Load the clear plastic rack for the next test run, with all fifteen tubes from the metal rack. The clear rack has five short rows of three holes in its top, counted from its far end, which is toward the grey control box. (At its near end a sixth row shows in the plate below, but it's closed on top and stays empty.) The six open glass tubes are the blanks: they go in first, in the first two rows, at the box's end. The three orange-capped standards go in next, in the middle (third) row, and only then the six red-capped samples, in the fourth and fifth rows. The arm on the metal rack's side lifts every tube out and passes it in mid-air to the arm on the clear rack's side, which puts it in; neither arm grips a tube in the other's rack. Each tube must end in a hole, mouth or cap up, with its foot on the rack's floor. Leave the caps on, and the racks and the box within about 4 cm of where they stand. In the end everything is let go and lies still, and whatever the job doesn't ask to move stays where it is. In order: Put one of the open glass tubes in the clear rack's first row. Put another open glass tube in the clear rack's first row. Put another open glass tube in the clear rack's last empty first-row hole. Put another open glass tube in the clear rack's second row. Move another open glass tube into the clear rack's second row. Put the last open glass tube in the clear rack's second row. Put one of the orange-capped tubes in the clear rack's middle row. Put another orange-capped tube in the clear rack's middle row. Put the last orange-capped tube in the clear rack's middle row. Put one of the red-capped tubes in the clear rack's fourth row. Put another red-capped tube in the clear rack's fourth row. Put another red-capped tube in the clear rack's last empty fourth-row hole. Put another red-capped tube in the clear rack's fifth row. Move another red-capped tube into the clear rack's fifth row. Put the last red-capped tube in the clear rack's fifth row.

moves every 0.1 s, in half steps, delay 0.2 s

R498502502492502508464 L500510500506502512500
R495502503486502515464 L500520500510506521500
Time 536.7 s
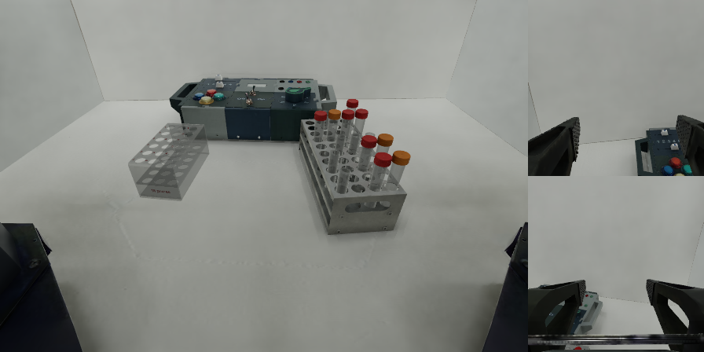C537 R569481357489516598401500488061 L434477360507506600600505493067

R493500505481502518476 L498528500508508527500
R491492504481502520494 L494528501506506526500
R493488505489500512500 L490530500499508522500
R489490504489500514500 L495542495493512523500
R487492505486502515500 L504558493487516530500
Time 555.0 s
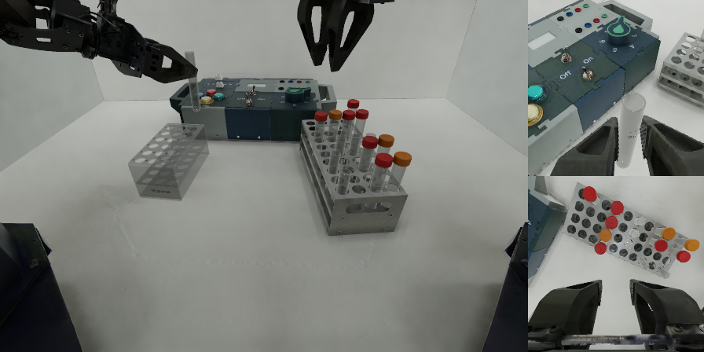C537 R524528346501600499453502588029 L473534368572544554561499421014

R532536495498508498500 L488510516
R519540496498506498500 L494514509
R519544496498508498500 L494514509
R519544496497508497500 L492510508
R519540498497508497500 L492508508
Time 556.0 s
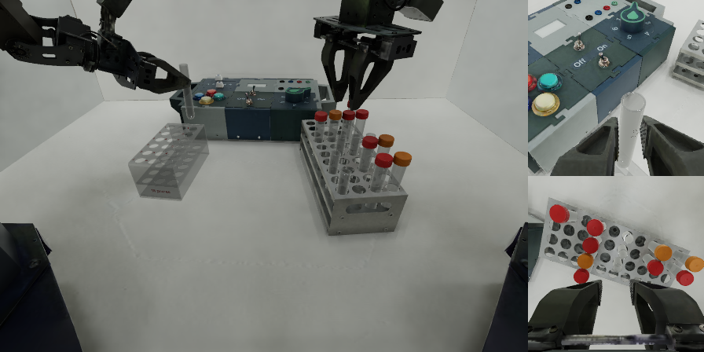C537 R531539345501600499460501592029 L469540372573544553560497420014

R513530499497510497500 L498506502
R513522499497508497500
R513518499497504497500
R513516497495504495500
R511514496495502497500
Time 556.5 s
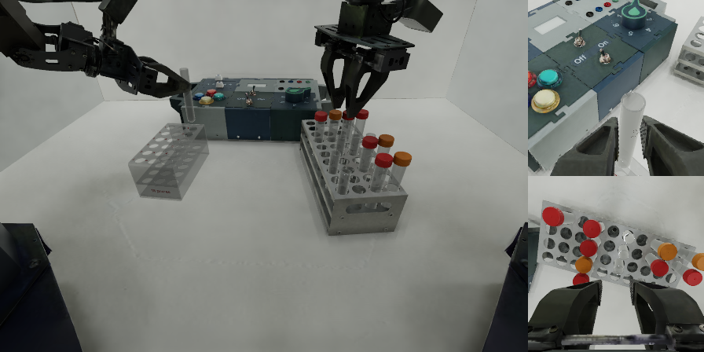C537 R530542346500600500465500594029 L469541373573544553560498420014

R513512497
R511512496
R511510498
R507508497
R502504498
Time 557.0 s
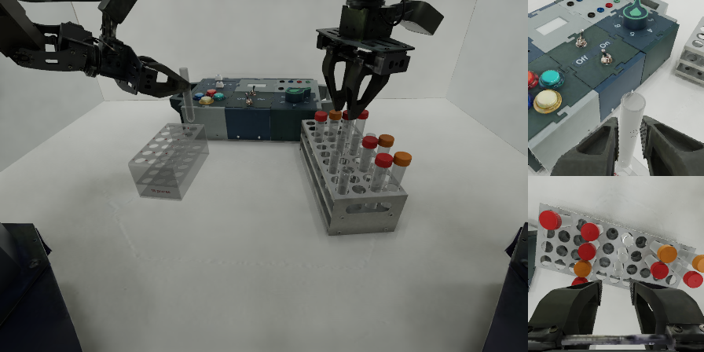C537 R531543346501600499467502594029 L468541373573544553560498420014

hold
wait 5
R500504500 L501510496498502498490
R500508500 L499518494
R500520500 L499534494497502495490
R500526500 L499546496
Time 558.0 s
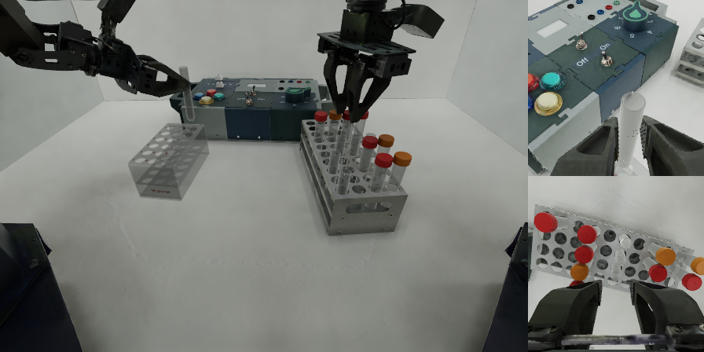C537 R532544345502600497466503594029 L468541373573543553559499419014

R500530500 L500558500499500496490
R500532500 L499564504
R500532500 L499566504
R500528502 L500566502
R500522502 L499552506
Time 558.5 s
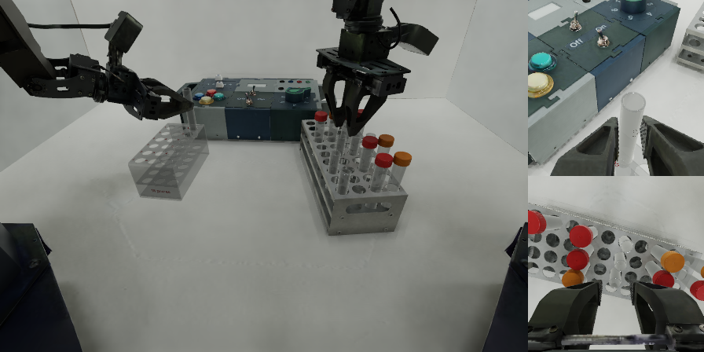C537 R532551345502600497466503594029 L468553372574541552558498419014

R502518502 L499538504
R502510502502500500478 L501520504500498498514
R500504500502500498478 L502510502500498500508
R500502500502500500488 L502506502500500500505
R500500502502500500494 L502506500
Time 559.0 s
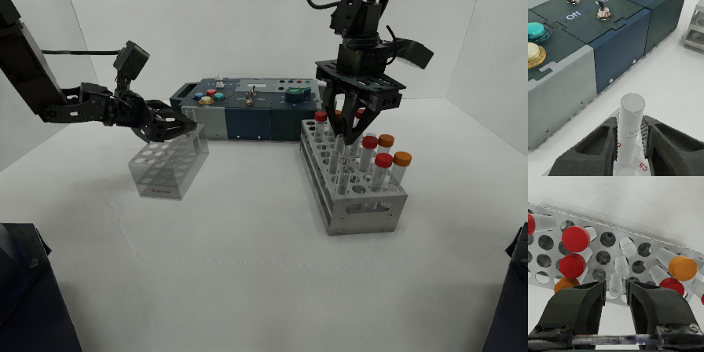C537 R532554345502600498466503594014 L468560373574541554560498420022

R502500500500500500494 L502504500
R500500500500500500494 L502504500
R493482505504500501490 L493496496
R486464509505500503490 L481488492500498500500
R488438508505500503490 L473478482
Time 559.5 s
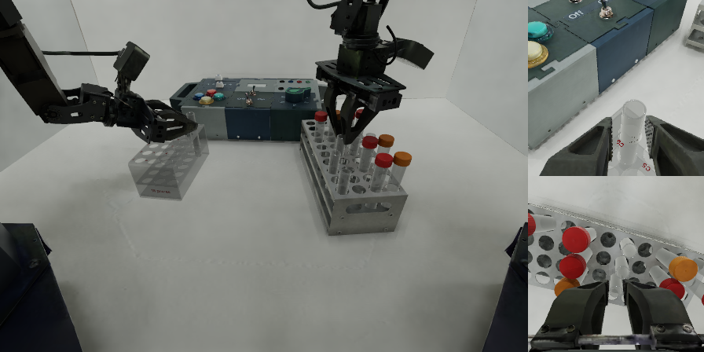C537 R532554345502600498466503594014 L468560373574541553559498419022

R488412509507500504490 L469466474500500500500
R488394509507496504490 L477440474
R490386508505490503490 L486418480
R487372503505484503490 L501400476500500500511
R484360500505480503490 L511396468500500502511
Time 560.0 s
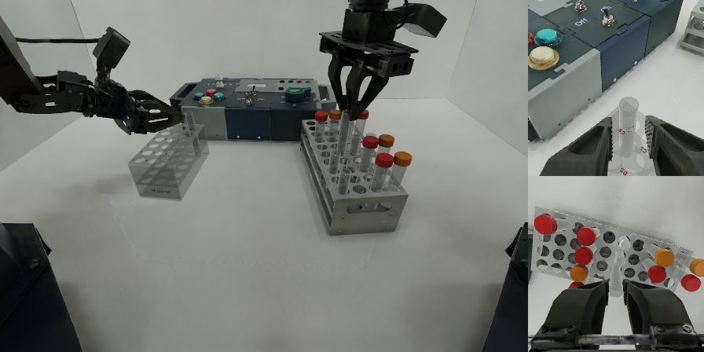C537 R533537345502600498464503593014 L463548370574541554559498419023

R458388503503482503490 L525416452500500502507
R435420506502482502490 L536440441
R427448506502484502490 L539460437
R418470508502486502490 L539474437
R409482510502488502490 L540486433
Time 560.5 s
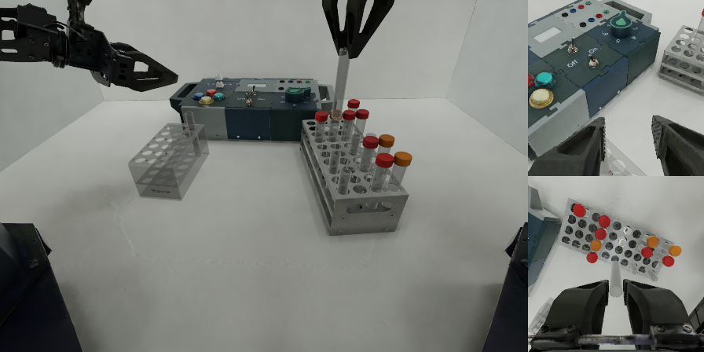C537 R526520345503600498454503589014 L467532361574540554560499420031

R403490511502490502490 L542490432498498502500
R429488506502492502490 L530498451
R430488509503492505490 L525498454
R424488511503492505490 L523500452494496501500
R417488512503492503490 L526498449
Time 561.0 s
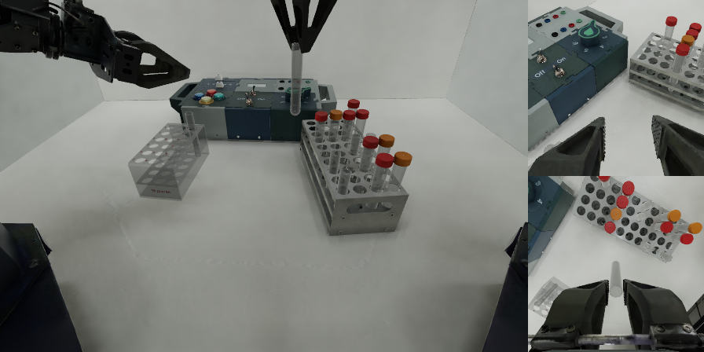C537 R511520347503600498447503585014 L474528350573541555560501420031

R431486507503492503490 L522502458
R443488505503492503490 L518504473496496499500
R449486507503494505490 L516506485496494499500
R454486506503494503490 L514508491496496501500
R458486503503494503490 L512508492496496501500
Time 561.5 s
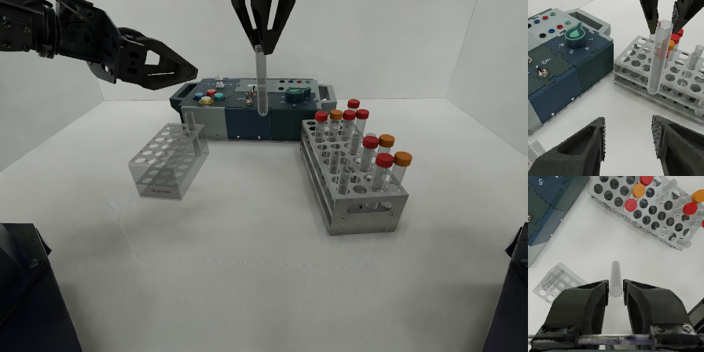C537 R499521349503600498443504582014 L479526343572540557562500421031

R463486502503494505490 L510510494496496501500
R467486501503494505490 L510508492
R469486501502492502490 L509510498494498501500
R469486501502490502490 L509512504
R469484501503488503490 L510512509
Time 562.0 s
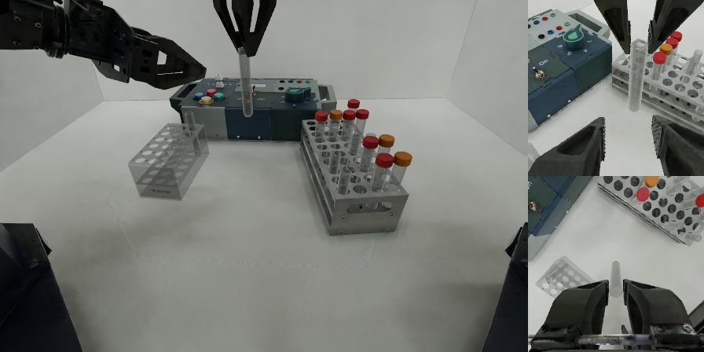C537 R494522350504600498441504581014 L481526342571541558564499423031

R472484498503490505490 L510508510
R478484497503494505490 L508504508
R484482498503496505490 L507502504
R484482498503496505490 L505500503
R484480498503496505490 L505500503
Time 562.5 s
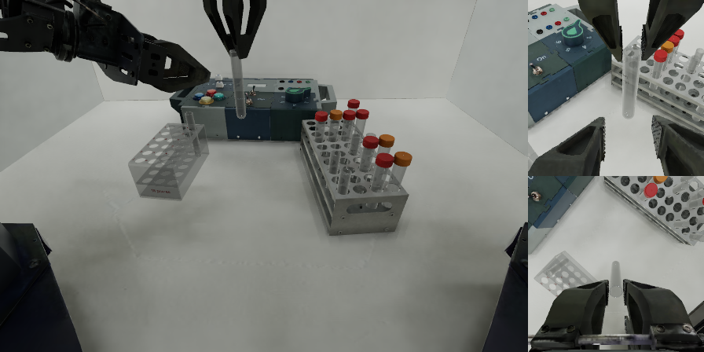C537 R492522350505600497438505578014 L482528343570542558564498423031

R485482501503496505490 L505500503
R488486497 L503502503
R494490499
R496494499
R498496500
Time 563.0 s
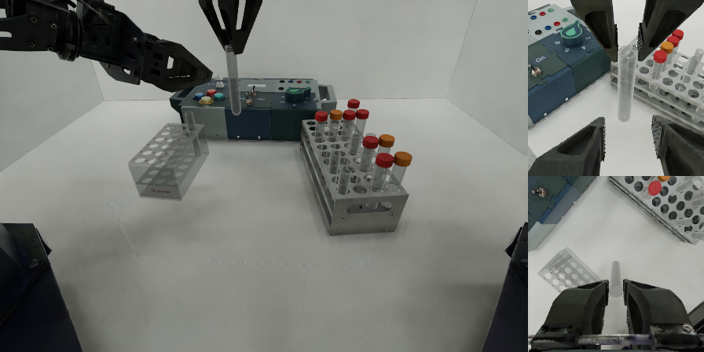C537 R490521350503600498436503577014 L483528343570542557564498423031

R500496500
R502496500
hold
R502496500
hold
L509500506500500502500
L519500515499500504500
L539500525
L554500535497500503500
L548500533
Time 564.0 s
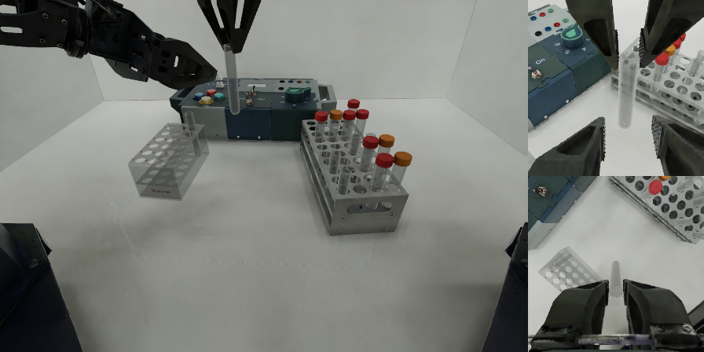C537 R490521350503600498436503577014 L486528346570543557564499423031

L536500529
L518498519500498500476
L508498508502500500476
L502498500502500500486
L500498498500500500495
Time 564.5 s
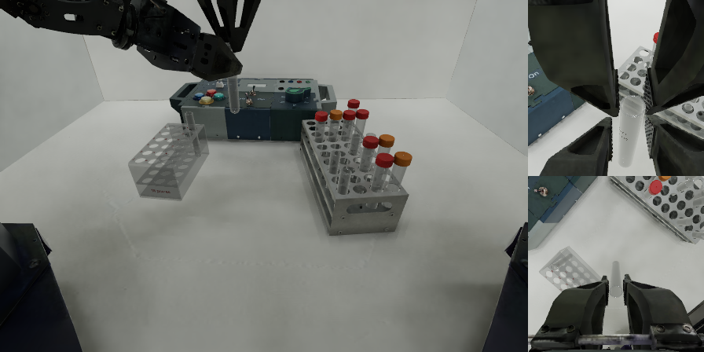C537 R490520350503600499436503577014 L493528351569545557564498423013

L500498498500500500495
L500500498500500500495
R500500500500502500514
R500502500500502500511
R498500500500500500509
hold
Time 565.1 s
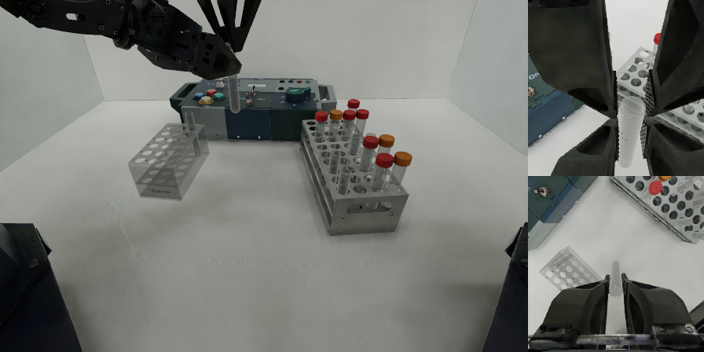C537 R490520350503600498436503577024 L493528351569545557564499423013

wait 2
R508488508502502500500 L488498499502498500490
R515476514502502502500 L472498498502496500490
R543478520502508502500 L456510504498496500490
R568488524500516500500 L444524514496496501490
R589508514498520500500 L440522527
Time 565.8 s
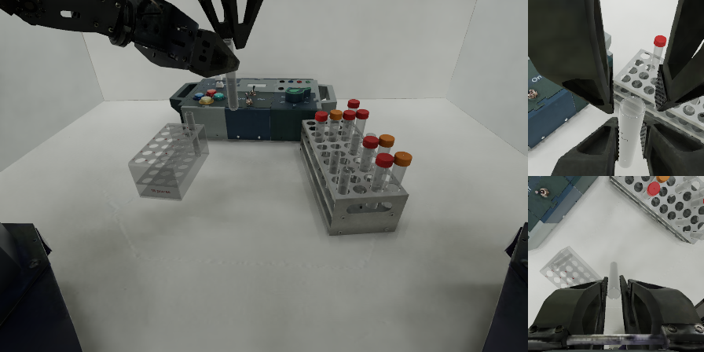C537 R491517350502600499436502577025 L491527351569543557564500423013

R594524503498518498500 L445520533496500501490
R588530493498516498500 L453514536
R587532489498516498505 L453506543500502498490
R589534490498518498505 L451506544
R591534490498518498500 L447508545498502498490
